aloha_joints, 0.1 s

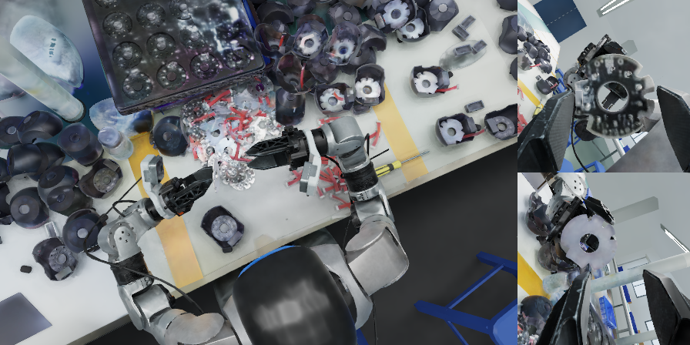R joints -19 -20 -12 -11 7 -47 73, 240 -54 235, 23 97 4, 31 -12 94, 36. L joints -35 35 -5 9 -83 71 -57, 250 25 213, -3 -94 33, -45 31 84, 57. Camera 102 8 958, 15 -8 -99, -47 -88 0
[-0.605, 0.612, -0.093, 0.163, -1.456, 1.246, -0.995, 0.69, -0.324, -0.350, -0.202, -0.186, 0.114, -0.814, 1.272, 0.43]

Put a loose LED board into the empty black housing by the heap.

[-0.594, 0.601, -0.096, 0.151, -1.470, 1.254, -0.991, 0.61, -0.324, -0.350, -0.202, -0.186, 0.114, -0.814, 1.272, 0.44]
